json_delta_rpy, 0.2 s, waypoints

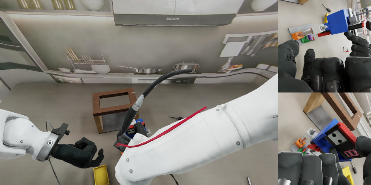R 400 9 211, 97 25 -5, 4 7 100, 39, tips -26 -124 181, -23 -176 181, -15 -132 119, 0 -126 108, 13 -127 98. L 360 148 147, 61 -21 -76, -38 -92 -4, 20, tips -8 141 186, -8 170 181, -9 142 118, 2 139 106, 16 129 87. Camera 96 -6 694, 72 1 -69, 3 -100 1

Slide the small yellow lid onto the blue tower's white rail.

{"right": {"position": {"x": -0.9, "y": -0.2, "z": -6.0}, "rotation": {"roll": 0.1, "pitch": 0.2, "yaw": 0.0}, "grip": 0.34, "thumb": {"thumb_x": -0.7, "thumb_y": 0.1, "thumb_z": 0.0}, "index": {"index_x": -0.6, "index_y": -0.9, "index_z": 0.3}, "little": {"little_x": 0.1, "little_y": 0.0, "little_z": 0.1}}, "left": {"grip": 0.19, "thumb": {"thumb_x": 0.0, "thumb_y": -0.1, "thumb_z": 0.1}, "index": {"index_x": -0.3, "index_y": 0.4, "index_z": 0.2}}}
